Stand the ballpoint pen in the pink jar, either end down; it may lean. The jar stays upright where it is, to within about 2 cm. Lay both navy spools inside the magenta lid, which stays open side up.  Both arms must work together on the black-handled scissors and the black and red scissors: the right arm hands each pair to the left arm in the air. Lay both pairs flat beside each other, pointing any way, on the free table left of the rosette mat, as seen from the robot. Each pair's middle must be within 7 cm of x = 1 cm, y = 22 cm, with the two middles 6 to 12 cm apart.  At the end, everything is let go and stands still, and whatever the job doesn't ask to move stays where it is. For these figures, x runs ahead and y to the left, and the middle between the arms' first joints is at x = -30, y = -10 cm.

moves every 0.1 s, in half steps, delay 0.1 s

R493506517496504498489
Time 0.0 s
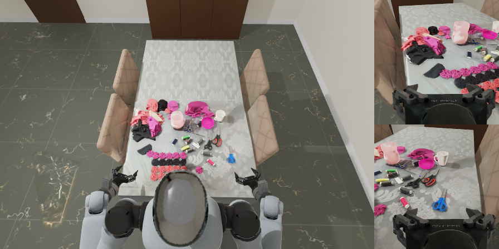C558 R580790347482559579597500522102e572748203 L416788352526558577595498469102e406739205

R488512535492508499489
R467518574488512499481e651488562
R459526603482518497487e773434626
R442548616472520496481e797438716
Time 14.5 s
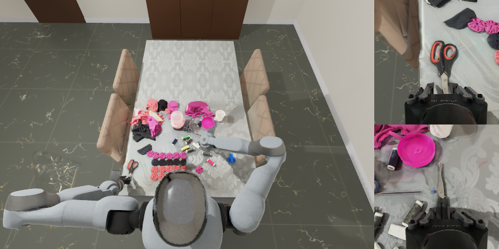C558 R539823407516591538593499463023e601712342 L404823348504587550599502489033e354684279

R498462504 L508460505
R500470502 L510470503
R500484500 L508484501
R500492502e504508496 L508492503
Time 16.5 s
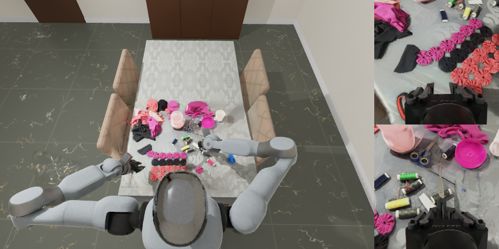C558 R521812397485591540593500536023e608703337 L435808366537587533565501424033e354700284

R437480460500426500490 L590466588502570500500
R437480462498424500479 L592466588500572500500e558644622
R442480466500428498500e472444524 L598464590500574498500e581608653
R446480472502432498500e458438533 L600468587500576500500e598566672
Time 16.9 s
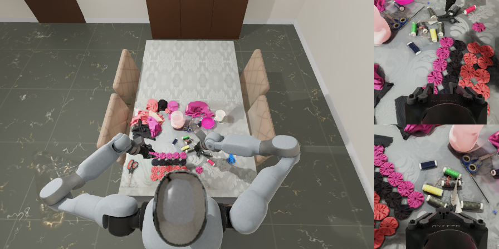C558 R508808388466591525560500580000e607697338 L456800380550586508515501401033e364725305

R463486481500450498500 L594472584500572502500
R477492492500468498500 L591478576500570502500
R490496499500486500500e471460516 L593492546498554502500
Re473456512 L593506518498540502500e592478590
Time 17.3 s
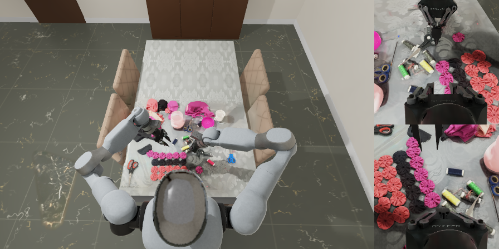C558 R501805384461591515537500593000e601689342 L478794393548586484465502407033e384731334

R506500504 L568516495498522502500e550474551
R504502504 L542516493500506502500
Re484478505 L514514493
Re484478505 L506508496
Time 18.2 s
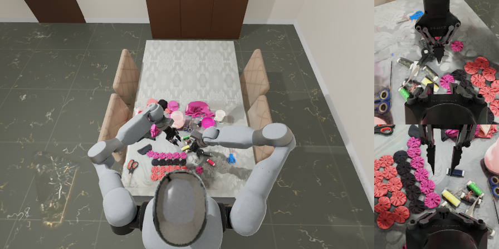C558 R502806385461591516537500593000e597683344 L488796392546586479455502411033e394729343

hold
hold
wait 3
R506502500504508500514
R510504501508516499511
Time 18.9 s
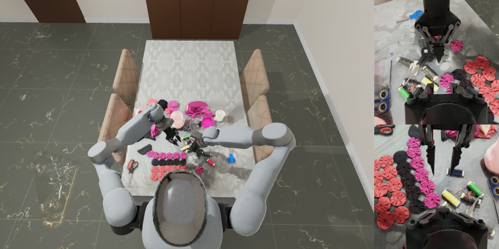C558 R503805386462591518540498592001e597683343 L488796392546586479455501411033e394729343

R520510495516532497519e513506491
R528512494522546495512e514518495
R537518481521550491519
R537520481523554490514
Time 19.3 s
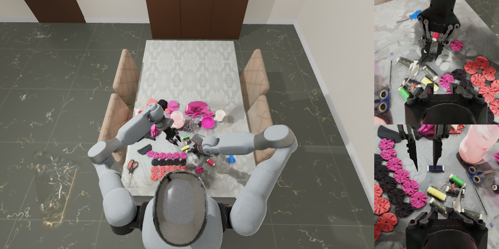C558 R510807389476587543566482573023e598687344 L488796392546586479455501411033e394729343

R531520482519552489512
R525520480515548487506
R513512491513534489500e463562523
R505512490506520494500e475546514
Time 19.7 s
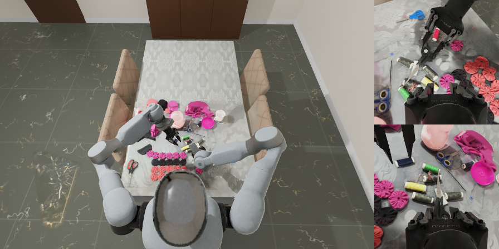C558 R516810387502581559584466543035e593697348 L488796392546586479455501411033e394729343

R502508496502510498500
hold
hold
hold
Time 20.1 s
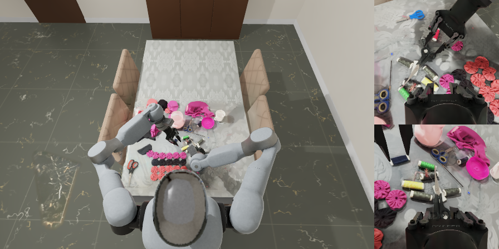C558 R517811387506580559585465539035e590702349 L488796392546586479455501411033e394729343

hold
R498510506
R501522514500500498500
R502538524500500496500
R502548532500500494500
R504544526
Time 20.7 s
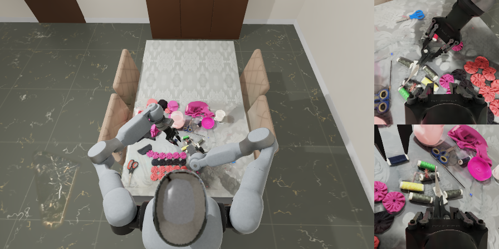C558 R516818392507580560585464539035e588705350 L488796392546586479455501411033e394729343

R505532520
R505522512
R505514508
R502508502500500498464
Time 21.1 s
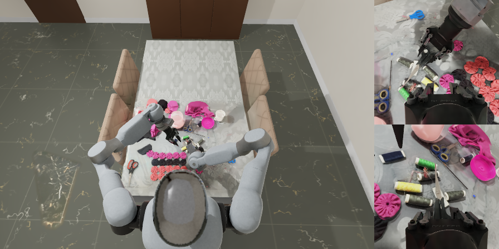C558 R517822395508580560585463538035e586707351 L488796392546586479455501411033e394729343

R500504500500500498464
R500502498500500500476
R502502498500500500478
R502502498500500500478
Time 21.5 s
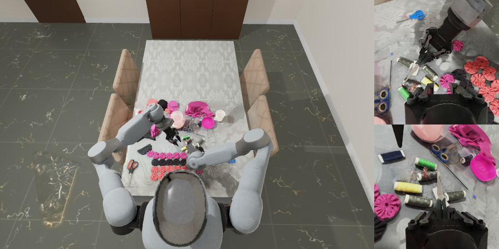C558 R517822395508580560584462538022e585708351 L488796392546586479455501411033e394729343

R502502498498500500478
R502496498
R502488498
R498474498491498511490
R496460500483498521490
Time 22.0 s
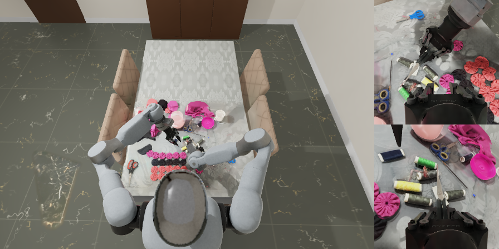C558 R517821393505583556585467541022e589705349 L488796392546586479455501411033e394729343

R501450508476500532490
R498452506471500538490e592466442
R507460514480502529490e569482451
R507474514487502519490
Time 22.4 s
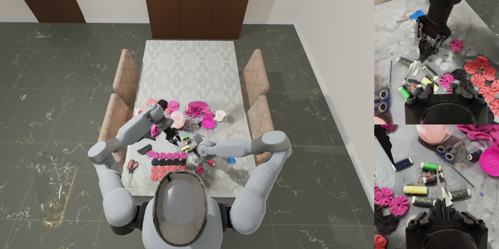C558 R516813393485590540589495545022e602699342 L488796392546586479455501411033e394729343

R500488506493500509490
R503492510
R498496504
R500496504
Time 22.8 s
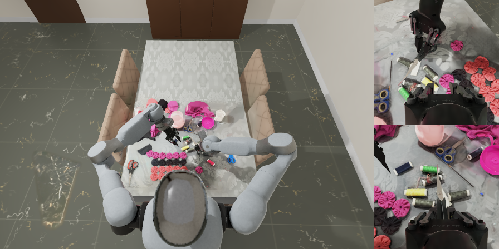C558 R517812394482591537589499545022e605698339 L488796392546586479455501411033e394729343

R500496504
R500496504
R498496504
hold
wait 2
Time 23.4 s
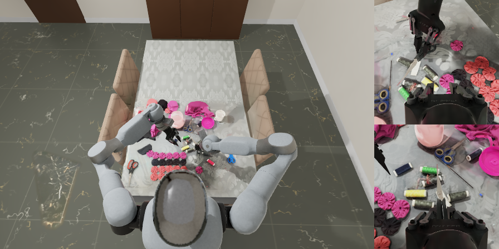C558 R517812394482591537589499545022e605697339 L488796392546586479455501411033e394729343

hold
R492496495500488500490 L488496503
R483492489500476500490 L474494508500498500500
R469486480502454500490 L463490511500492500500
R456484471500436500490 L463484513500490500500e467460492
R454480469500432500490e473444516 L498490498500492500500e480460501
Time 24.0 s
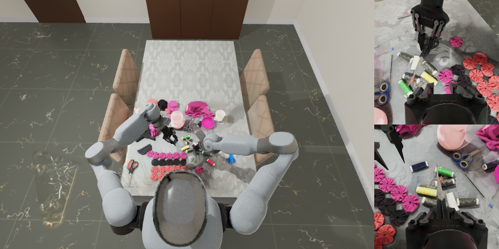C558 R509809389470591529570500572022e604693340 L482795393547586480460501409033e391727342

R456480475502432498490e457436523 L527502486500494502500
R471484484502450498490 L544506475
R481490493500470498490 L541504479
R492498499500486498490e477474510 L521502489e502488506
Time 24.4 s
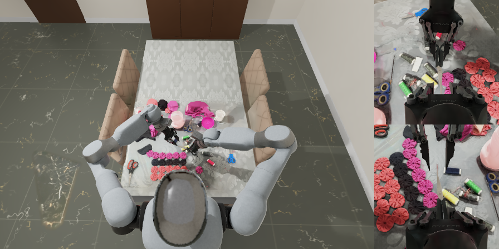C558 R502805384462591516539500592022e599685343 L488796391547586482462501407033e390724342

Re484482507 L508502493e496486502
R504502502
hold
hold
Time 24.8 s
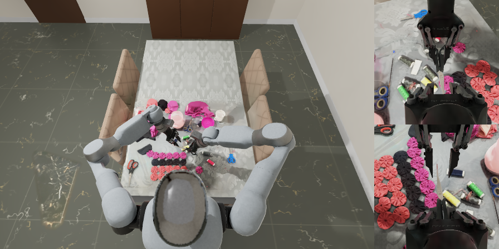C558 R502805385462591516537500593022e596683344 L489796391547586482462501407033e391723343

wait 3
L508510495
L514524493
L521542487
L525552486
L517542489e508504505
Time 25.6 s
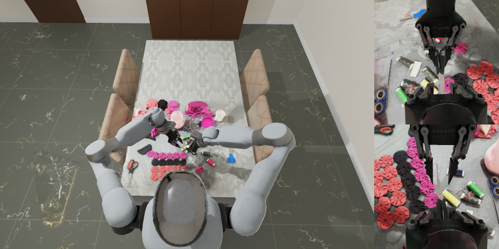C558 R502805385462591516537500593022e596683344 L493802389547586482462501408033e392725343

L508526493e502494504
L500510502502498500466
L500504502500498500466
L500504498500500500478
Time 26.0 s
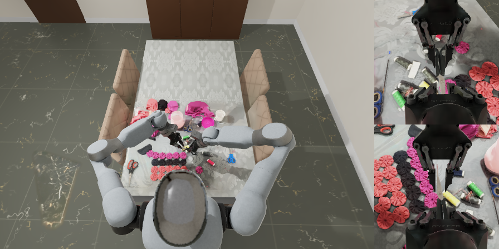C558 R502805385462591516537500593022e596683344 L494805389547586483462502407020e393725344

L500504498498500500484
L500504498498500500484
L500504498498500502484
L498502498
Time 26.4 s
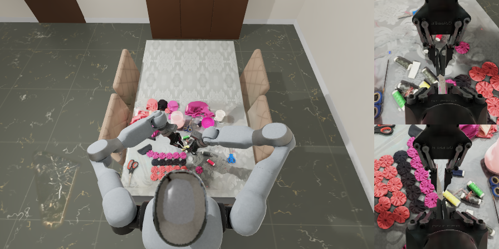C558 R502805385462591516537500593022e597683344 L494805389547586482462502407017e393725344

hold
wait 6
R500500500500500500518
R500500500500500500518
R500500500500500500515
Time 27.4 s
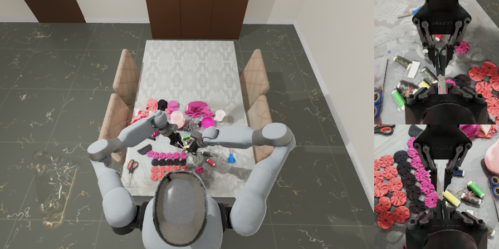C558 R502805385462591516537499593034e597683344 L494806388546587481462500407017e393725344

R500500498500500500505 L504496504
L504496506
L504496504
L502496502
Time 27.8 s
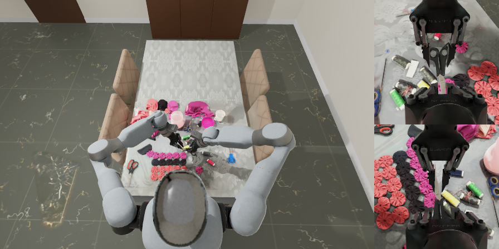C558 R502805385462591516537499593039e597682343 L494806388546587482462500407017e393725344

R506488496
R512476495 L500498500
R514466497 L479500487502498498490
R512462497e495448488 L460502475502496498490
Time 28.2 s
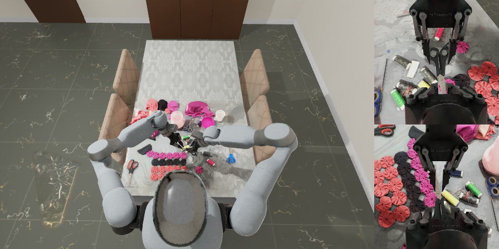C558 R504801385462591516537499593039e597679342 L493805388547586483463502407017e390725341

R498480506500502500508e472452504 L433504456498478500490
R487498519500504498508 L424502443498462500490
R481514521500506498509 L416502438500446500490
R478518526500506498505 L423500435500436498490
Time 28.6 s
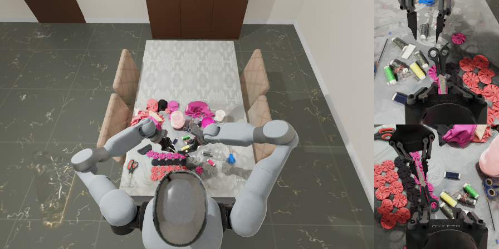C558 R502799387462591517540499592047e593674344 L476807381550587497491502400017e374723325

R475520522498504498507e450494527 L425498431500434498490
R474520526500504498505e444490526 L423500431500434500490
R478518528502504496507 L425500433500434500490
R478518528500506498505 L421504431498434500490
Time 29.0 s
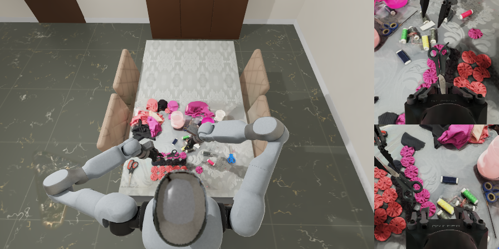C558 R496802392464592518543499590054e585675348 L458807370545586523543502410017e358714300

R476520524498506498506 L423508433498434500490
R476520526e459512519 L425514435498432500490
R474518526500504498507e459510519 L430528437498432498490
R476520526500506498505 L432540437498432498490
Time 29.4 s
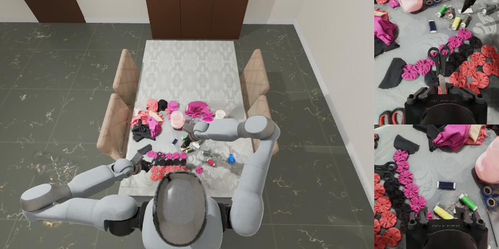C558 R491806397465592518546500589061e578677352 L441810360528586544582502443017e353702285

R476520524500506498507 L434546438496434500490
R476520524500504498505 L438544442496438500490
R474518526500504498507 L457534457498456498490
R474518526498506498500 L476524470498472498490
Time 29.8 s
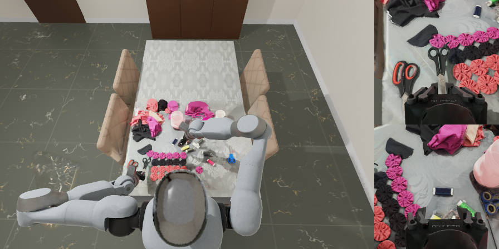C558 R487809402467593519549499587069e571681354 L427818351507586551599502483017e353700282

R474518524500506500500 L489512485498488500490
R476518524500506500500 L501506492
R483514515 L502502496
R489508513 L502502496
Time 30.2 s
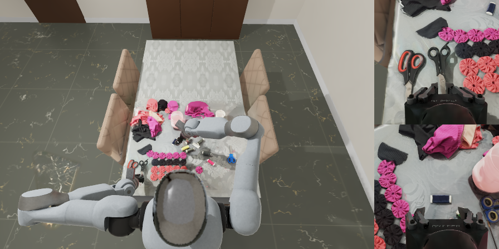C558 R482812406468593520552499585071e567684356 L426819349504586551599502488017e353700282

R494506504
R496504500
hold
hold
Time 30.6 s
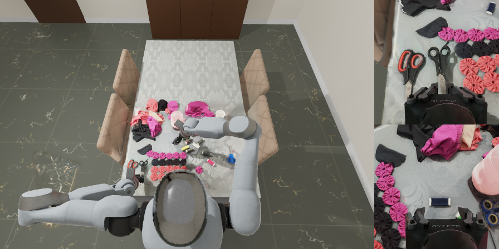C558 R481813407469593520552499585071e565686357 L426819349505586550599502488017e353701283

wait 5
R496512502 L500508500
R492524505 L500518500
R485542509 L498526502
R483554513 L496528502
R487550511e486554505 L496522502
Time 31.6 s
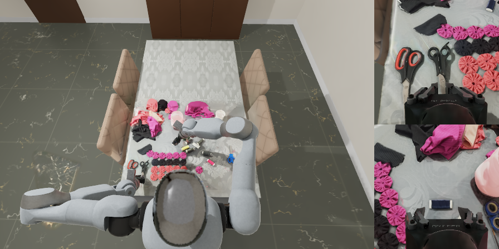C558 R478820408468593520552500585071e562691358 L426823349505586550599501488017e353703284

R491536509e496548502 L496516500
R492520507 L496510502
R496512506 L498506502
R498506504500500500460 L498502502500498500518
